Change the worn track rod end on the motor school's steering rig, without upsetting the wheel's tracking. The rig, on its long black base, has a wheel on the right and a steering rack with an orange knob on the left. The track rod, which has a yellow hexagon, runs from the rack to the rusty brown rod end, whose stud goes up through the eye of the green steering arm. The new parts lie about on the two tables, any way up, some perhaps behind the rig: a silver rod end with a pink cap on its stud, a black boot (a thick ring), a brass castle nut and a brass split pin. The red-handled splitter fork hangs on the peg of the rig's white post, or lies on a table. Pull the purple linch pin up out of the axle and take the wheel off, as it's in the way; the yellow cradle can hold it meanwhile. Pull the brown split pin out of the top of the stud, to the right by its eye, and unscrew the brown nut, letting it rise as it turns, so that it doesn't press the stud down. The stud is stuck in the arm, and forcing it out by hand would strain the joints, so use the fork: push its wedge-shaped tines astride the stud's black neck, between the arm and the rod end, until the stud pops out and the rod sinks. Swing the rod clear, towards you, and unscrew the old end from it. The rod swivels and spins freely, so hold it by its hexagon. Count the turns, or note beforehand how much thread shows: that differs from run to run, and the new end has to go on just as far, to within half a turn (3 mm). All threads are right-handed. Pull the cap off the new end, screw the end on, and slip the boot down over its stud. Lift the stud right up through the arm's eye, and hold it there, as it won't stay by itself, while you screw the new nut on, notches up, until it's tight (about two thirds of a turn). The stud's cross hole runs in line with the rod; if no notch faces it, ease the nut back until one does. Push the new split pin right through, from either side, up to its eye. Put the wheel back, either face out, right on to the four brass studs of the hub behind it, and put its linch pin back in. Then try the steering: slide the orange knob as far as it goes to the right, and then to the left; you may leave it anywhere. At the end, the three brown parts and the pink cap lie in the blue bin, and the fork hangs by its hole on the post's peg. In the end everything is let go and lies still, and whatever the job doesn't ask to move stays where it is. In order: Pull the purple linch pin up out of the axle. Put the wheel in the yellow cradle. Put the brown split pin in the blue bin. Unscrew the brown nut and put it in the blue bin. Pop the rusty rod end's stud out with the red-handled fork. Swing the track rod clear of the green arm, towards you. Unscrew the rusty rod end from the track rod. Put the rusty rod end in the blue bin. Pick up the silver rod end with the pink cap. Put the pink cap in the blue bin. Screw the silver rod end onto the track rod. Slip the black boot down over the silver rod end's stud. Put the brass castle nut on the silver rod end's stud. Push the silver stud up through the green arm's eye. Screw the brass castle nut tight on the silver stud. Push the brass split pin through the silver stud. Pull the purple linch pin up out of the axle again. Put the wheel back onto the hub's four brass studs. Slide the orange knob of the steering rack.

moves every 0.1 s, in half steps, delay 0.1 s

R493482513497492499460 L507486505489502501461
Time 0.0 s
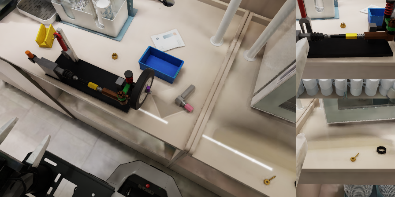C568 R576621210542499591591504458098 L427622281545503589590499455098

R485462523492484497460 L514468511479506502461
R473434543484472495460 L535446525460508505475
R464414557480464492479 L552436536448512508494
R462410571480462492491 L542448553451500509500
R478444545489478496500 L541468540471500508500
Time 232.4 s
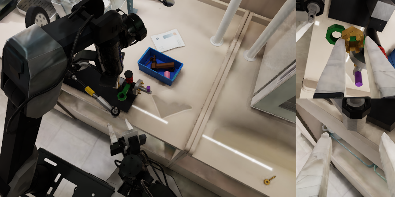C568 R474667298459523588590523537047 L477638318498600498504503600021

L523494475504440503490
L519496479503454501490
L514498484503468501490
L507498492500482500490
L503498496
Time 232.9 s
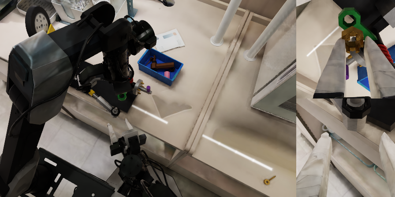C568 R474667298459523588590523537047 L481638314497600499467500595021

hold
hold
hold
R497500517
R495502534
R486504543
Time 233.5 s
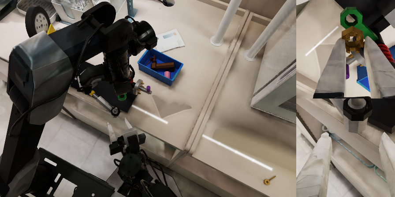C568 R472666300458522588590523537047 L481637314498600499467500594021

R487510545
R486510534
R489506523
R495504512500498500460
R497502504500498500460
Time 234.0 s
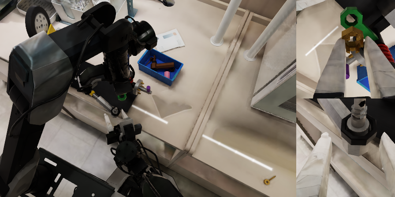C568 R470667307458522588590523537034 L481637314498600499467500594021

R501504502500500500466
R501504502500500500468
R500504500500500500468
R500502500500500500468
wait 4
R501502502503498496490
R504500503508498494490
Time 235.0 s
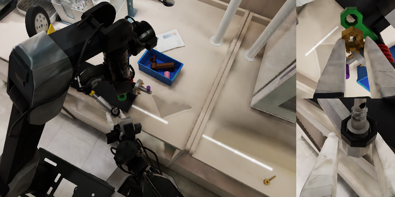C568 R470667307458522588590522537033 L481637314498600499467500594021

R507496505512498489490
R510492506515496486490
R512488514514494488490
R514486518512490492490
R516488523507486496490
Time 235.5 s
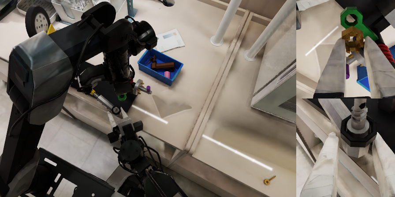C568 R472667309455518588590509544032 L481637314498600499467500594021

R516488528503484501490
R517488529503484501490
R517488529503484501490
R512488523503488501490
R509488518503492501490
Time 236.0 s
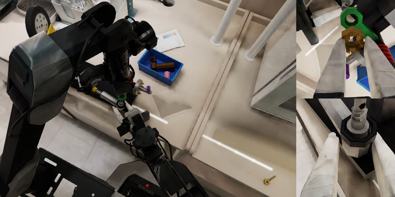C568 R475667315443517580582509556032 L481637314498600499467500594021

R505490511
R504488507
R502488504
R502488504
R502490504
R502490504
R502490504
R502492504
R502492504
R501492502
R501492502
R501494502
R501494502
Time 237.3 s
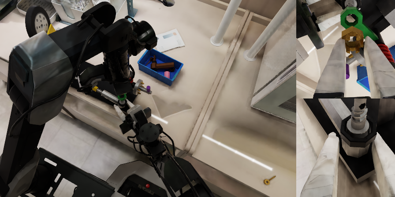C568 R476667316442517580581508558032 L481637314498600499467500594021

R501494502
R501494502
R501494502
R501494502
R501496502
R501496502
R501496502
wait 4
R503494501
R504492503
R504488503502498499490
R504486503
R505482502502498499490
R504480503504498498490
R504478500
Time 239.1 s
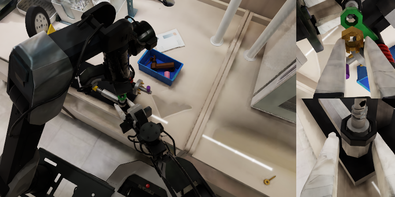C568 R476665316442517579581506558032 L481637314498600499467500594021

R504478500503498496490
R504482500
R504488498
R502492499
R502494499
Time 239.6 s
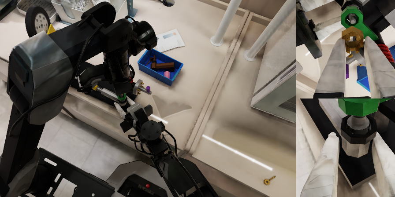C568 R477661316442517579581505558032 L481637314498600499467500594021

hold
hold
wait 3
R500494500502498495490
R499490498504500489490
R502482499506500490490
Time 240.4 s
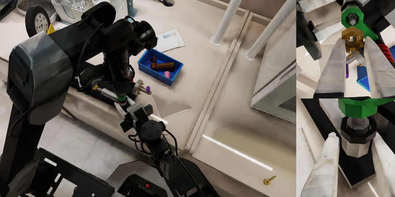C568 R477660316442518579581501559032 L481637314498600499467500594021

R504480500505500493490
R504486498
R504492498503500496490
R502494499
R502494499
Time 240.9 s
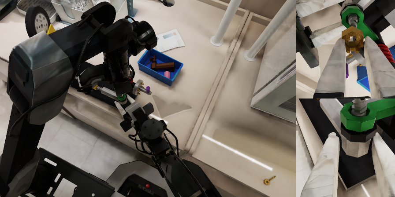C568 R478658316442518580580496559032 L481637314498600499467500594021

R500494500
R500494500
R498494501
R498494501
R498494501
R498494501
R498494501
R500496500
R498496501
R498496501
R500496500
R500496500 L497502499
R498496501 L496504500
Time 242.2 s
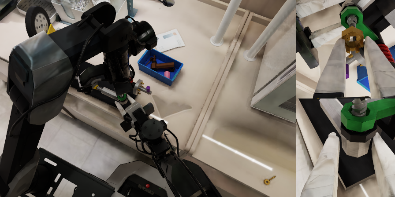C568 R478658316442518580580496559032 L481638314498600499467500594022

R500496500 L493510499
L491514500
L493518499
L496518500
L498516501
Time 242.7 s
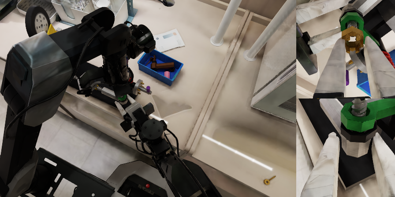C568 R478658316442518580580496559032 L480641314498600499467500594022

L498516501
L500514500
L501516497
L501516497
L500516500
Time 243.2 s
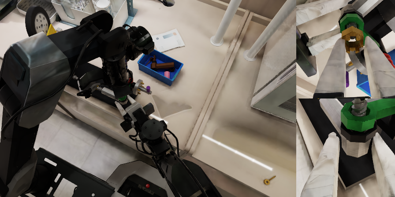C568 R478658315442518580580496559032 L480641314499600500467500594022

L498514501
L498514501
L500514500
L500516500
L500514500
L498514501
L498514501
L498514501
L500514500
L500514500
L498514501
L499510503
L501508502
L501498502
L501490502
L499488503
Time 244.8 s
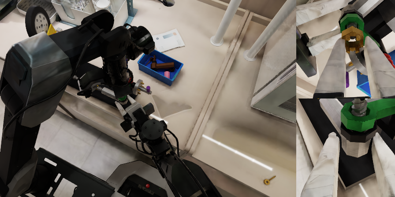C568 R478658315442518580580496559032 L480641314498600499467500594022

L499486503
L499488503
L499490503
L498494501
L498494501
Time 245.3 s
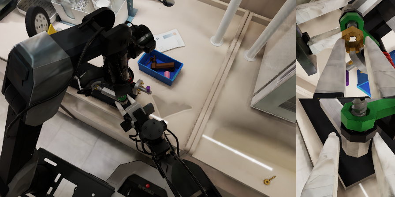C568 R478658315442518580580496559032 L480640314498600499467501594022

L498494501
L499494503
L498496501
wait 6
L504504503
L505506504
L499506503
L496504500
L495504496
L499504494
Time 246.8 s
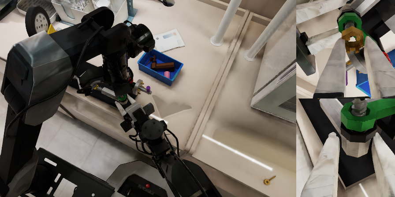C568 R478658315442518580580496559032 L480641314498600499467501594022

L504504494
L505506493
L505504497
L509502500
L505502504
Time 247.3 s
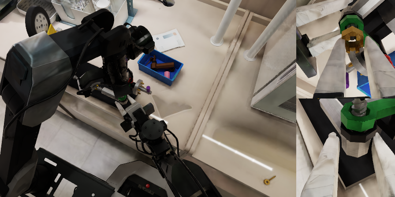C568 R478658315442518580580496559032 L480641314498600499467500594022

L501504506
L497504504
L496504502
L496506497
L497506495
L499506494
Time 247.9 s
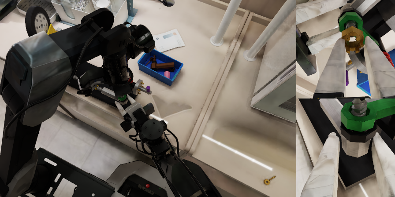C568 R478658315442518580580496559032 L480641314499600499467501594022

L502506495
L502508499
L500514504
L500514504
L501512502
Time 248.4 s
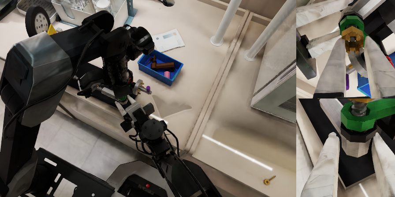C568 R478658315442518580580496559032 L480643314498600499467501594022

L503508501
L503506501
L501504502
hold
hold
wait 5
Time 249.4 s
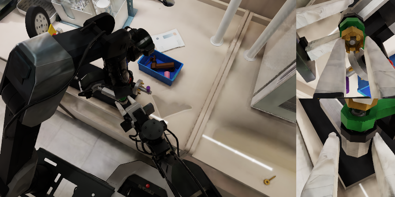C568 R478658315442518580580496559032 L480644314498600499467501594022

hold
L502498499503520501490
L504498498503538501490
L504498498502566499490
L503498496499586498490
L502500499502592499490
L502500499502594499490
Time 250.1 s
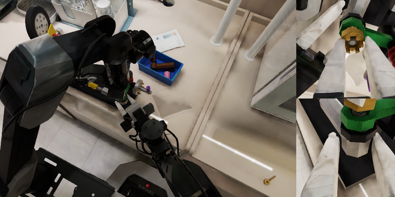C568 R478658315442518580580496559032 L480644313497600500528501596022

L502498499502594499490
L502498499502594499490
L498500501504594498490
L499500503504592498490
L499498503502592499490
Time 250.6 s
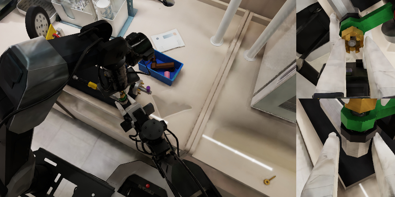C568 R478658315442518580580496559032 L480644313499600503592500539022

L498500501500592500490
L500500500501592497490
L501498502500592496490
L501498502501594497490
L501500502499594498490
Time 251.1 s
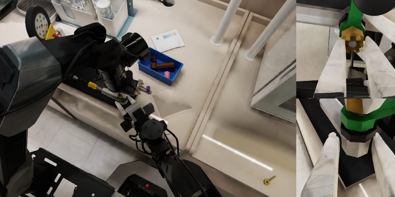C568 R478658315442518580580496559032 L479644313501600503589501454021

L502500504501592497490
L502500504499592498490
L505500504501592497490
L504500503499592498490
L504500503499592498490
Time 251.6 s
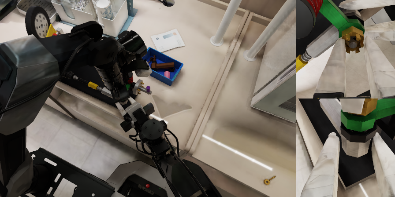C568 R478658315442518580580496559032 L479645313502600502522501402021

L504500503499592498490
L504500503499572498490
L504500503499550498490
L503500501499524498490
L503498501499506498490
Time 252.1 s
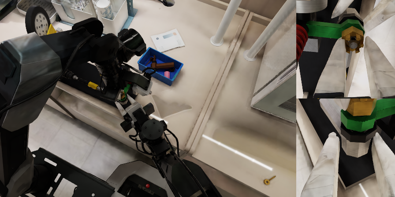C568 R478658315442518580580496559032 L479645314502600500466501406021

hold
hold
hold
hold
hold
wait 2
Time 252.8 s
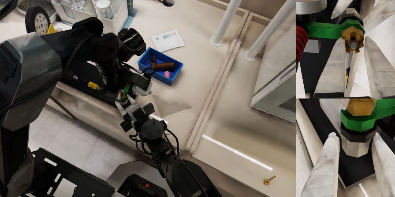C568 R478658315442518580580496559032 L479645314503600499466500406021

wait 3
L503500501499500498515
L503500501499500498515
L503500501500500500513
L492502493
L493502495
L494502496
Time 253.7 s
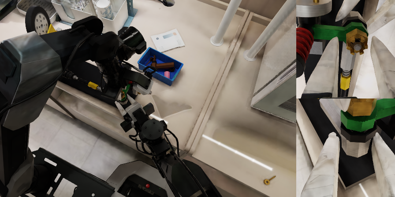C568 R478658315442518580580496559032 L480644314505600499466501406035

L496502497
L496502497500498500500
L496500497500496500500
L498500496500458500500
L503498496500420500500
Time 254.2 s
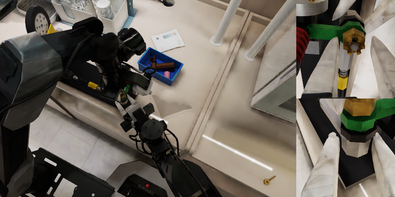C568 R478658315442518580580496559032 L479645314503600499478500402035

L504500498502406499500
L504500498502404499500
L501500497502402499500
L501500497502400499500
L502500499500402500500
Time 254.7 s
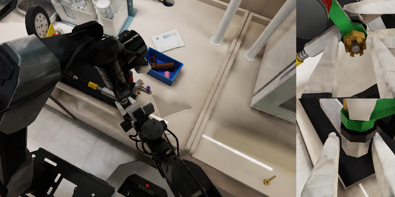C568 R478658315442518580580496559032 L479645314502600503564501423035

L504500498499402498500
L504500500499400498500
L504502498499400498500
L502502499499402498500
L502500499497402499500
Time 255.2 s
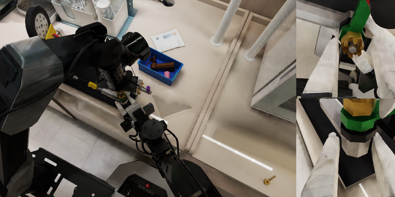C568 R478658315442518580580496559032 L479645314500600504600500505035

L501500502497400499500
L501502502497400499500
L501502502499400498500
L503500501499402498500
L502500499499424498500
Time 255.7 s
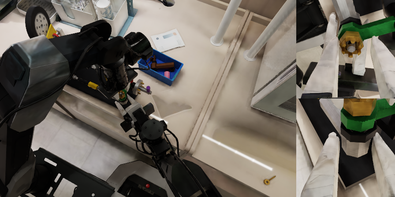C568 R478658315442518580580496559032 L479645314499600502556499583035

L502500499497444499500
L502500499497470499465
L501500502499492498465
L501500502501500497478
L501500502501498497479
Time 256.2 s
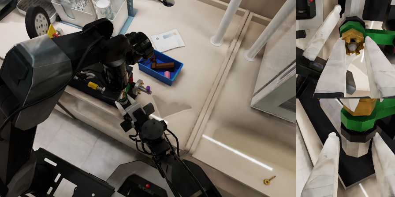C568 R478658315442518580580496559032 L480645313498600500534500594022

L501502502499498498479
hold
hold
hold
hold
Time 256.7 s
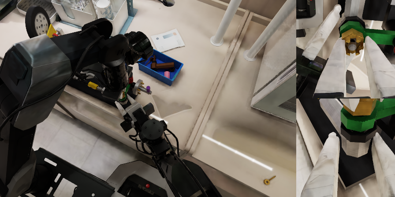C568 R478658315442518580580496559032 L480645313499600500534501594022

L501500502502520499490
L500498500502540499490
L500500500502570499490
L500500500502592499490
L500500500502598499490
L500500500502598499490
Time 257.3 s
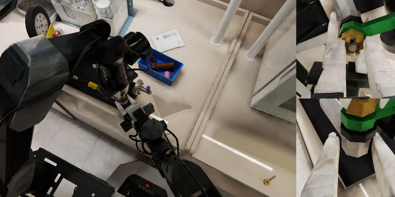C568 R478658315442518580581496559032 L479645313500600500584500554022

L500500500502598499490
L498502501500596500490
L498500501500596500490
L500500500502598499490
L500500500502598499490
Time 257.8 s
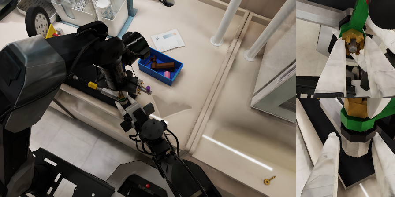C568 R478658315442518580581496559032 L479646313501600500594500466022

L500502500502598499490
L501502502500596500490
L502502504500596500490
L501502502500598500490
L501502502500598500490
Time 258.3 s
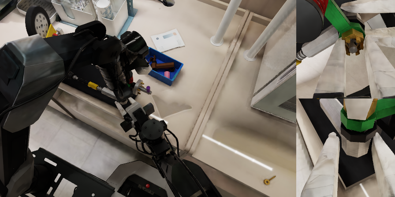C568 R478657315442518580580496559032 L479646314501600500532500405022

L503502501500578500490
L502502499500558500490
L503502501500532500490
L503502501500514500490
L503502501501506502490
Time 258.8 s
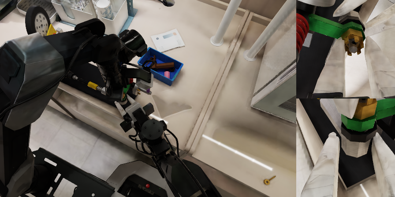C568 R478657315442518580580496559031 L479646314501600499492499400023

hold
hold
L502500499502494499490
L501500497502484499490
L504498498502464499490
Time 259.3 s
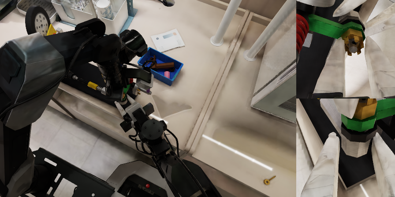C568 R478657315442518580580496559031 L479646314501600499495499400023

L504498498502452499490
L504498498502448499490
L504498498502446499490
L502498499501444497490
L502498499501446497490
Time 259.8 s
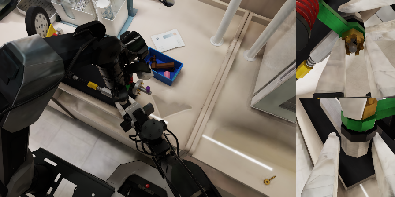C568 R478657315442518580580496559031 L479646314501600501538501408022

L502498499501458497490
L504498498499470498490
L504498498500484500490
L501500497500494500490
hold
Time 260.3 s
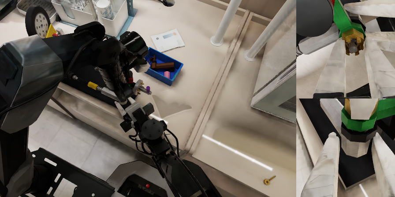C568 R478657315442518580580495559031 L479646314501600501557500418022

hold
hold
R501500502498500501514 L502498499500496500514
R501500502498500501514 L502498499500498500514
R500500500498500501512 L501500497500500500512
R501536493493498495500
